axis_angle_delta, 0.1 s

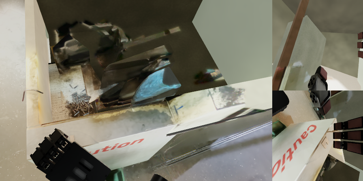R 416 17 27, 3 95 -31, 100 -4 -1, 61, tips -27 90 163, -20 153 179, -25 175 155, -26 195 128. L 355 488 87, 79 1 -61, -61 -2 -79, 122, tips -34 -91 164, 70 -223 214, 64 -250 188, 61 -267 155. Camera 289 -115 700, 44 -25 -86, -26 -95 14

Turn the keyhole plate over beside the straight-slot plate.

right position: 0.1 0.0 0.3; rotation: 0.73 0.68 0.00 8.7; gripper: 6.0; thumb: -0.1 0.0 0.0; index: 0.0 0.0 0.0; middle: 0.1 0.0 0.0; ring: 0.0 0.0 0.0
left thumb: 0.0 0.0 0.0; index: -0.1 0.0 0.0; middle: -0.1 0.0 0.0; ring: 0.0 0.0 0.0
